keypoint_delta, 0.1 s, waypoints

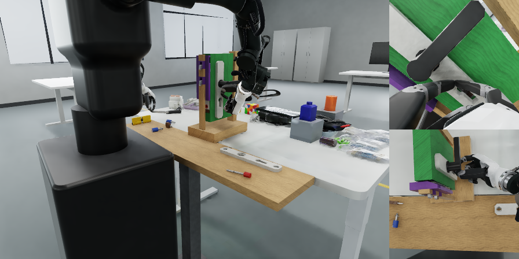R 105 167 999, -70 0 71, 50 71 50, 0, tips -3 126 200, -3 148 204, -13 120 143, -34 125 145, -52 130 146. L -231 305 1313, 24 97 -9, 23 3 97, 9, tips 11 121 203, 12 151 207, 20 120 144, 41 126 145, 59 131 145. Camera 348, 0 30 95, 100 1 0

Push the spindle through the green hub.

R500500500500501500500500500t500500500i500500500 L556456472511496475511495494m500500500
